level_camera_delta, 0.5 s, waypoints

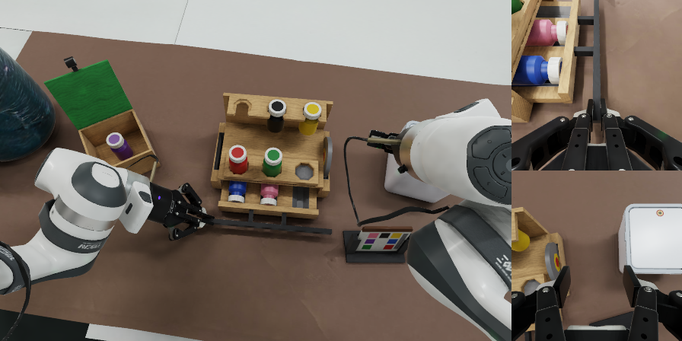R 274 538 309, 14 83 54, 96 1 -26, 59. L -101 739 218, 74 67 -8, -9 -1 -100, 11. Camera 777, 1 91 42, 100 -1 0

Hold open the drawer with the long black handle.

R500500500500500500501 L495499438502499499489
